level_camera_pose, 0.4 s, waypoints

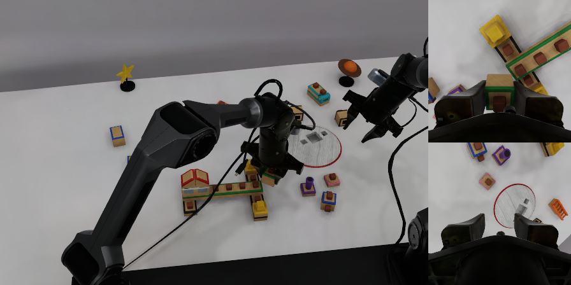R 327 891 865, -28 94 17, -79 -33 51, 44. L 128 966 794, 5 99 10, -88 -1 47, 31. Camera 1047, 0 73 68, 100 0 0
R582723466472594517421467551044 L532742449505599510412499547031

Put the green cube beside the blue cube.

L543745441507599514409500542000
